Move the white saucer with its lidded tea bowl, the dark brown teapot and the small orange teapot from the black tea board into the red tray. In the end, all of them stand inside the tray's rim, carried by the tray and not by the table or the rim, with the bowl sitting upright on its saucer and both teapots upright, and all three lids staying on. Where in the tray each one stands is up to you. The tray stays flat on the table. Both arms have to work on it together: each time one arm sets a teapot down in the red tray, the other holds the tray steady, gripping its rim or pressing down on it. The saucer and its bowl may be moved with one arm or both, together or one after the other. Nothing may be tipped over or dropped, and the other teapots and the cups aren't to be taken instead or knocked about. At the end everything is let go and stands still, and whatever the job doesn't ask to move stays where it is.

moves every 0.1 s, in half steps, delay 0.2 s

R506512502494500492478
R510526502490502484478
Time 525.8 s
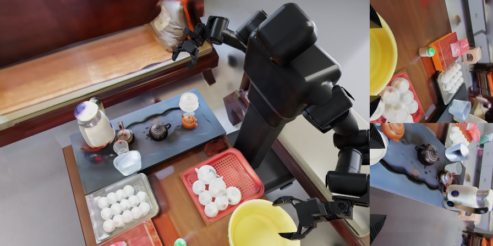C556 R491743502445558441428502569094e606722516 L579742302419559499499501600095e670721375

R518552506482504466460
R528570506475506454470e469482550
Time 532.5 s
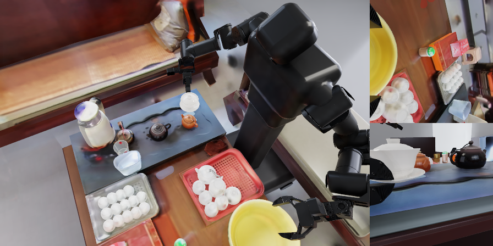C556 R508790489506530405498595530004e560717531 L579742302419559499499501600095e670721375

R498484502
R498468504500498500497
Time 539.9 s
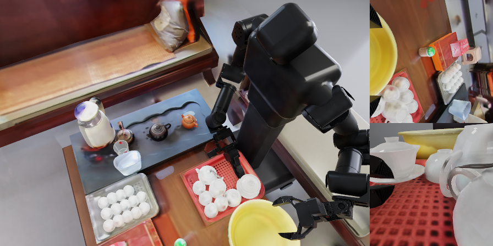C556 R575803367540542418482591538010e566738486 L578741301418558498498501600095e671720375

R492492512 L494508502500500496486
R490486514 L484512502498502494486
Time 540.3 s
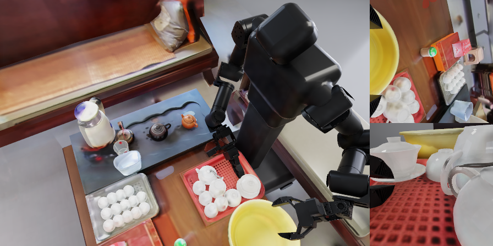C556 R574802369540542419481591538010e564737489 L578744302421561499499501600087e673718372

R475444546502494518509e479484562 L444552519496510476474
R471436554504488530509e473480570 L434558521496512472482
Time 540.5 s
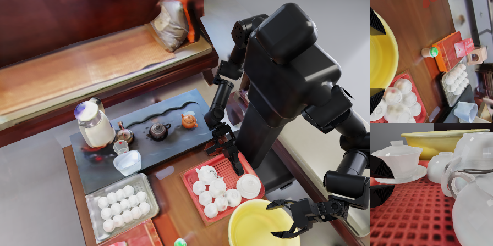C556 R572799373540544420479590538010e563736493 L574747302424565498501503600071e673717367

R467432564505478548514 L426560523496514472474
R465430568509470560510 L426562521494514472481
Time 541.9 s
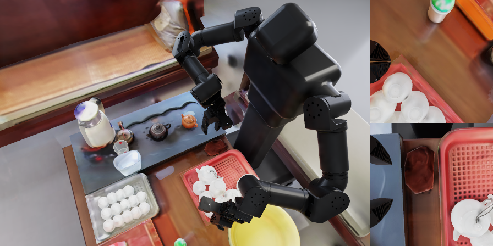C556 R529775423493600497416493446057e504688482 L530783310476597506529501596000e620713318

R463492547530462510500e491382430 L514512500
R473494538522476506500e501406442 L514512500
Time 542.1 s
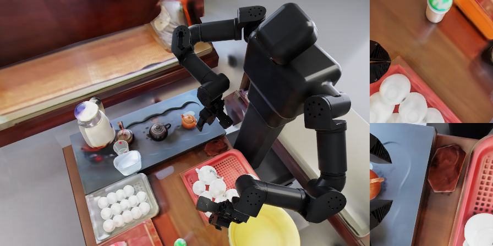C556 R523774428485599508429495430058e500674473 L530784311477597506530501595000e619713318

R482496524512490504500 L514512500
R492500514 L514512500
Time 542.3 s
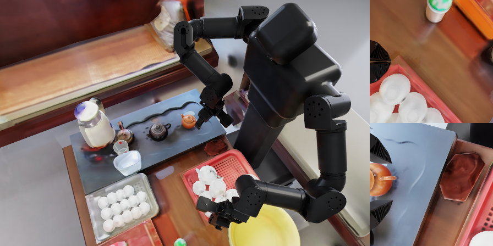C556 R520773431482597514436499423058e500666468 L530784311477597506530501595000e619713318

R502502508 L512510500
R504502506 L508506500
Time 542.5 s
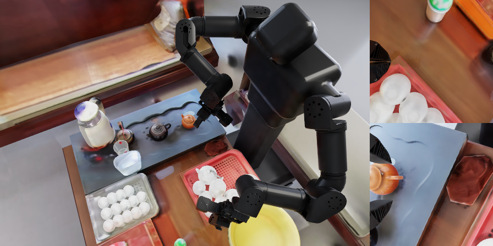C556 R519773432481597515437499422058e500663466 L531784311477597506530501595000e619713318

R504500506 L504504500
R504500506
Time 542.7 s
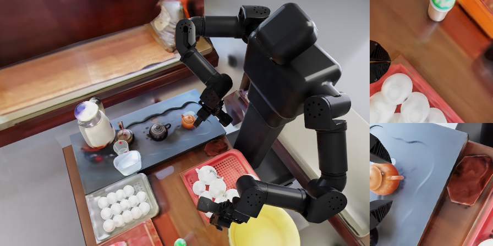C556 R519773432481597515437499422058e500663466 L531785311478597506530501595000e620713318

R504500506
R502502504
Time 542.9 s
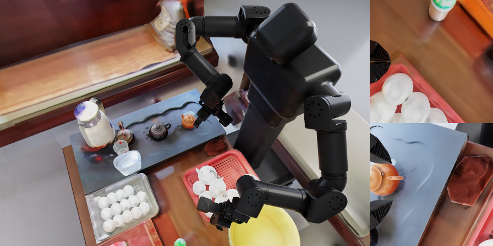C556 R519773433481597515437500422058e500663466 L531785311478597506530501595000e620713318

hold
hold
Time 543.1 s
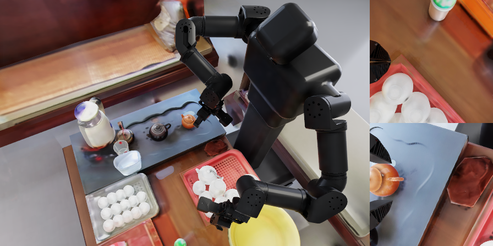C556 R519773433481597516437500423058e500663466 L531785311478597506530501595000e620713318

hold
hold
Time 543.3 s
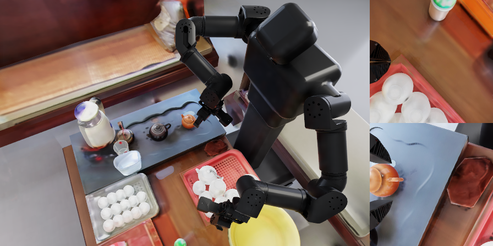C556 R519773433481597516437500423058e500663466 L531785311478597506530501595000e620713318

R498508504500500500485 L498506502
R496516506500498500485 L494512502
R492530512500498500474 L490526506
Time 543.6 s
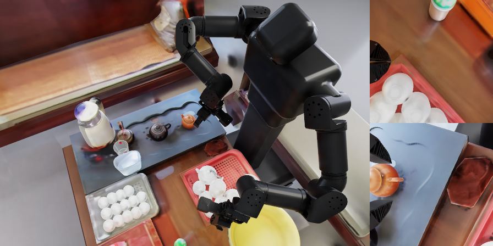C556 R519773433481597516437500422056e500663466 L531785310478597506530501595000e620713318

R492542516502498500481e502504492 L484534506
R492548518502500498482e502510490 L482542508
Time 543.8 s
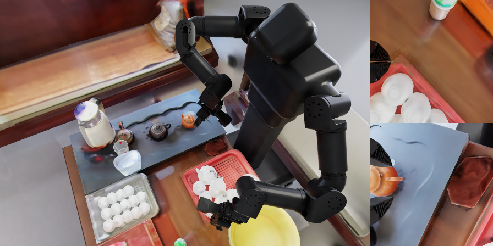C556 R518776433481597515438500422042e500663466 L531788311478597506530501595000e619714319

R488546514502500500490 L482546508
R490540512502500500494 L486540506
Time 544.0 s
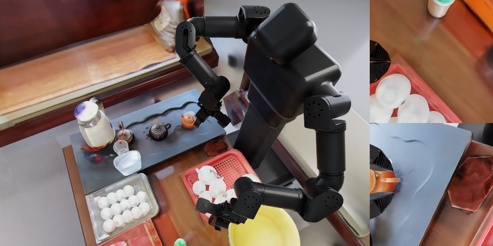C556 R518781435482597515438501422029e500664465 L529792311478597506530501595000e618715320

R496534508 L490534504
R498522504 L492524500
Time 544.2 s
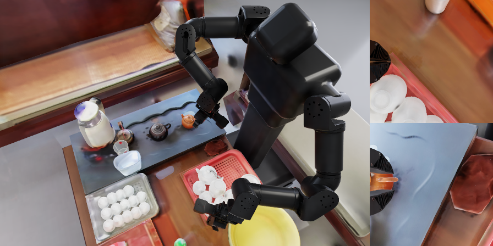C556 R516785436481597516438501422025e500666465 L528797312478597507530500595000e616717322

R500514504 L494518502
R500506500500500500476 L496510502
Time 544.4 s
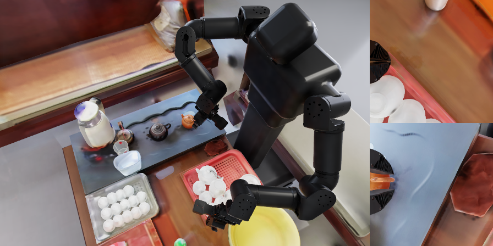C556 R516787437482597516438501422024e500667465 L528800312478597507530500595000e616718323

R500502500500500500476 L496508502
R502500500500500500484 L498508504
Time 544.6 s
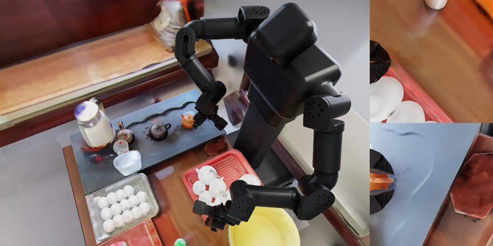C556 R516788437482597516438501422017e500667465 L527800312478597506530501595000e615718323

R502500500500500500493 L500508504
R502500500500500500493 L502508504
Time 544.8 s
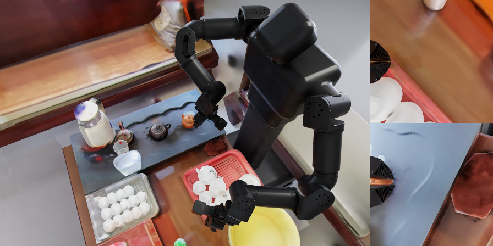C556 R516788437482597516438501422008e500668465 L527800311477597506530501595000e615718323

R502500500500500500493 L502508504
L502508506
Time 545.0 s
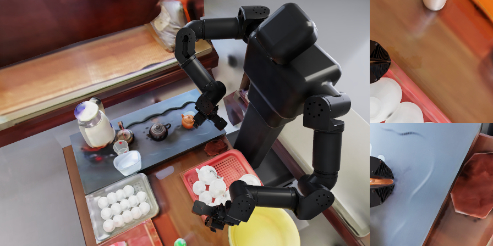C556 R516788437482597516438501422008e500668465 L527800311477597506530501595000e615718323

L504508506
L504508506
L502508506
R500494500 L502508504
R500488498 L504508506
R498478490498510502493 L504508506
R496472482500522502493 L504508506
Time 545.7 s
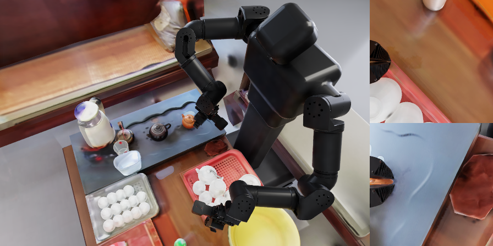C556 R517787437482597516438502422008e500667465 L527800311477597506530501595000e615718324

R498470464498538500493 L504508506
R497470452498552502493 L504508506
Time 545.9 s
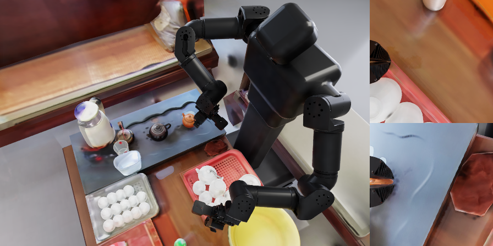C556 R517784436483597518432502426008e500668465 L527800311477597506530501595000e615718324

R497478442498570502493 L504508506
R497488434498580500493e514538468 L504508506
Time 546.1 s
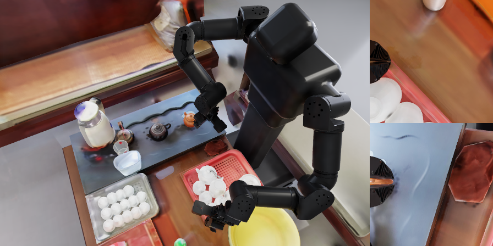C556 R517781432485597521420501440008e501674466 L527800311477597506530501595000e615718324

R495496434496588498493e509492456 L504508506
R479496438498592504493 L504508506
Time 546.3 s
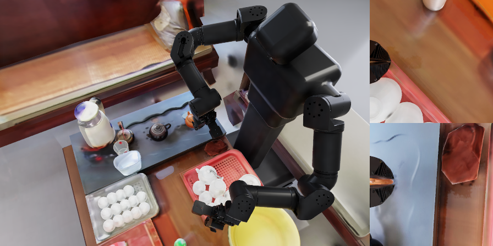C556 R519780427493597524407503463008e502677463 L527800311477597506530501595000e615718324

R471500454502594506493 L504508506
R477502464502590506493 L504508506
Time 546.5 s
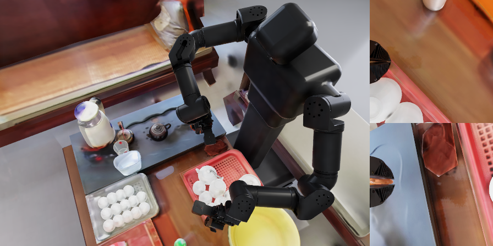C556 R519779420502597523400503495008e503677460 L527800311477597506530501595000e615718324

R480502474502588504493 L504508506
R486502482502586502493 L504508506
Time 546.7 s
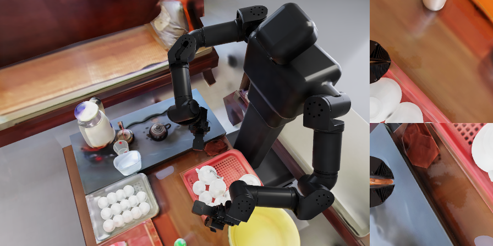C556 R519779416508597522404502528008e502675460 L527800311477597506530501595000e615718324

R496502484502586502493 L504508506
R510500484502586502493e495534578 L504508506
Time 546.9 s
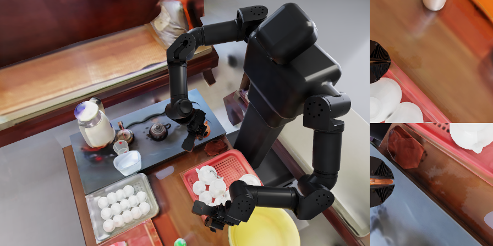C556 R518779413514597519418501557008e502675463 L527800311477597506530501595000e615718324

R530502482500586500493e501552586 L504508506
R548500475498588498493 L504508506
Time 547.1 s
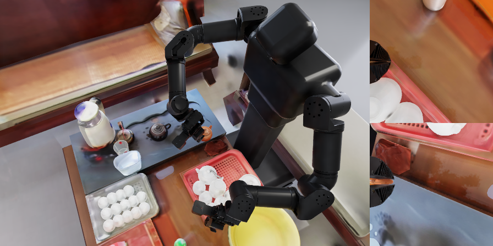C556 R518779411518597515440499580008e501678470 L527800311477597506530501595000e615718324

R564498467498586498493 L504508506
R570498465498584498493e529580546 L504508506
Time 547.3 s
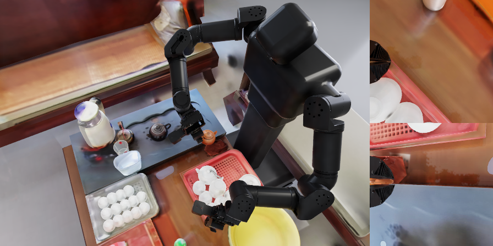C556 R522780408522597508469499595008e501682477 L527800311477597506530501595000e615718324

R579502463498584498493e544606533 L504508506
R585508461496586496493 L504508506
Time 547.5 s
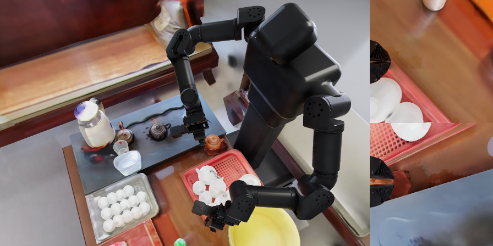C556 R528780405521598501499499600008e504689482 L527800311477597506530501595000e615718324

R581512453496586498493 L504508506
R577516453498588498493e585618459 L504508506
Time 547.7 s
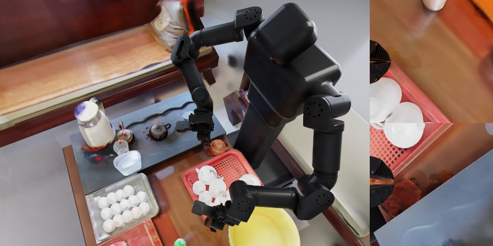C556 R535781401521597493531500595008e508699482 L527800311477597506530501595000e615718324

R571522455498580498493e601620453 L504508506
R573530459498570494493 L504508506
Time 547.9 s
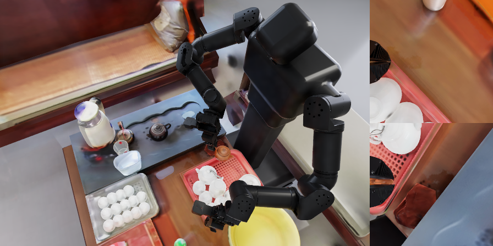C556 R540782396516598486559502581008e515709479 L527800311477597506530501595000e615718324

R546528467498554498493 L504508506
R534524472500542498493 L504508506
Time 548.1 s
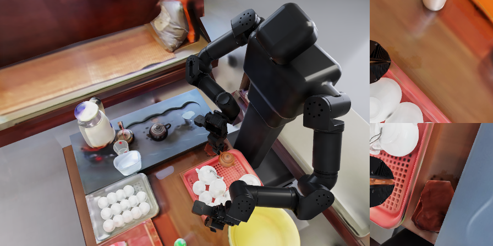C556 R548785391513597481578501563008e525719474 L527800311477597506530501595000e615718324

R518520484500524498493 L504508506
R514516492500512498493 L504508506
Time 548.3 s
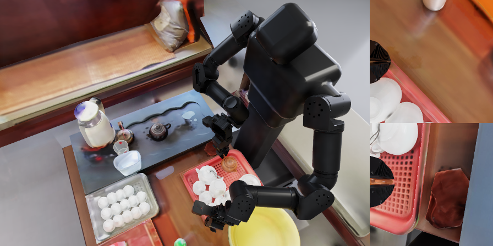C556 R551788388510597479586502550008e532725470 L527800311477597506530501595000e615718324

R498508498 L504508506
L504508506
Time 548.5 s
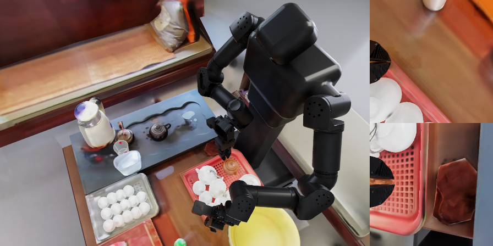C556 R552789388510597479588501547008e536727469 L527800311477597506530501595000e615718324

L504508506
L504508506
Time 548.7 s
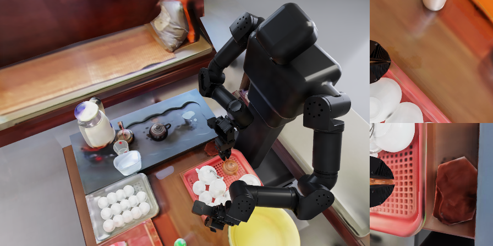C556 R553790387510597478589501546008e537728469 L527800311477597506530501595000e615718324

L504508506
L504508506
L504508506
L504508506
R500504496 L504508506
R498510492 L504508506
R498520482 L504508506
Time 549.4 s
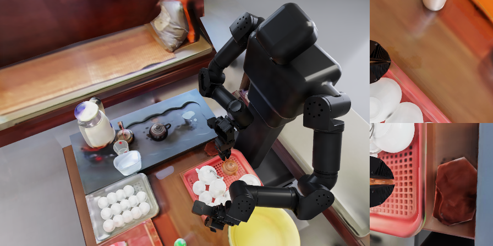C556 R552790387510597479589501546008e537728469 L527800311477597506530501595000e615718324

R498528476 L504508506
R500530474 L504508506
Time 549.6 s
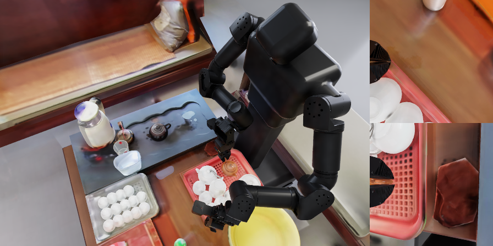C556 R552791385510597478589501546008e538728468 L527800311477597506530501595000e615718324

R498528476 L504508506
R500522478e528510484 L504508506
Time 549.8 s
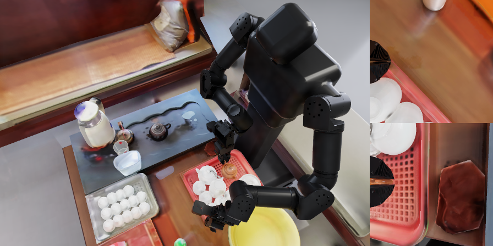C556 R552794383510597478589501546008e540729466 L527800311477597506530501595000e615718324

R502518480e528510486 L504508506
R508518486 L504508506
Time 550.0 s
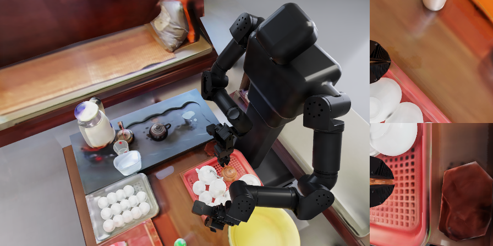C556 R551796380509597478589502546008e542730465 L527800311477597506530501595000e615718324

R504516490 L504508506
R500512496 L504508506
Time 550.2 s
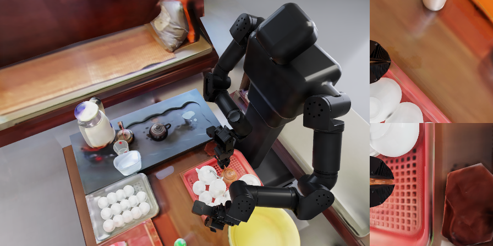C556 R552798379510597479589501546008e544730464 L527800311477597506530501595000e615718324

R502508500 L504508506
R504508502 L504508506
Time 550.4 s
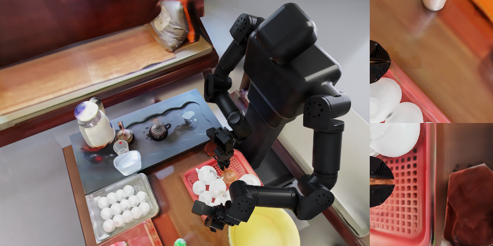C556 R552799378510597478589501546008e545730463 L527800311477597506530501595000e615718324

R504506502 L504508506
R504506504 L504508506
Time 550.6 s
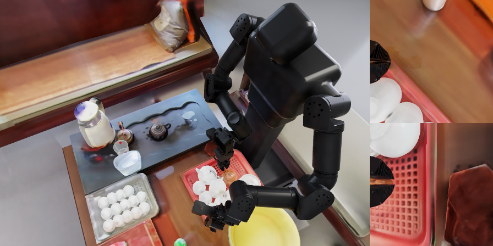C556 R551799378510597478589502545008e545730463 L527800311477597506530501595000e615718324

R504506504 L504508506
R504506504 L504508506
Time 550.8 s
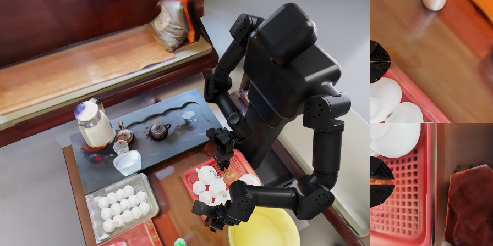C556 R551799377510597478589502545008e545730463 L527800311477597506530501595000e615718324

R504506504 L504508506
R504506504 L504508506
R504506504 L504508506
R504504504502500498514 L504508506
R504504504502500498512 L504508506
R502502502500500500510 L504508506
R502500500 L504508506
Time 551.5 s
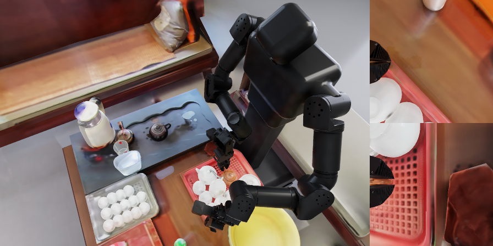C556 R552800378510597479589501545015e546730463 L527800311477597506530501595000e615718324

R502492500 L504508506
R500482502 L504508506
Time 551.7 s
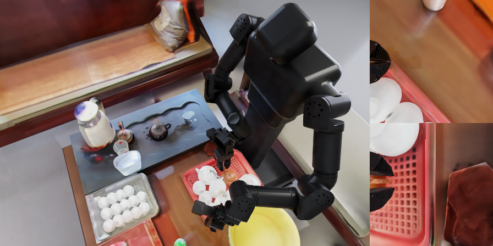C556 R552800378510597478589501545018e546731463 L527800311477597506530501595000e615718324

R490464506500496502500 L504508506
R484450510500492504500 L504508506
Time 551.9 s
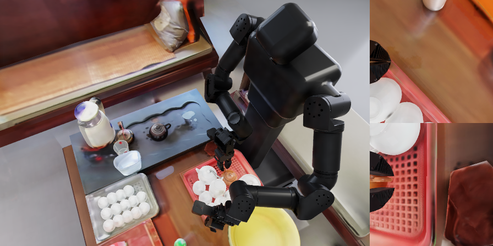C556 R553798378510597478589501546018e545730463 L527800311477597506530501595000e615718324

R466436522498480510500e446476519 L504508506
R454426533498468516500e426464533 L504508506
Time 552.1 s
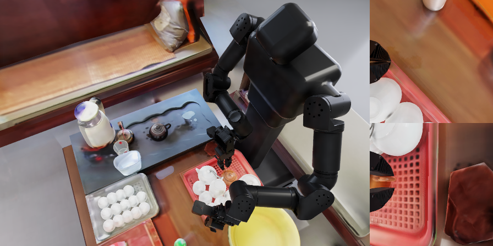C556 R551794379510597479588501548018e541729464 L527800311477597506530501595000e615718324

R429432555500454522505 L504508506
R413436567498442526505 L504508506
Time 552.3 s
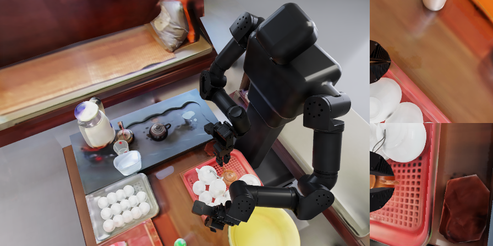C556 R547787383508598480582505557018e534725467 L527800311477597506530501595000e615718324

R395448583500438528506 L504508506
R395456587504434528500 L504508506
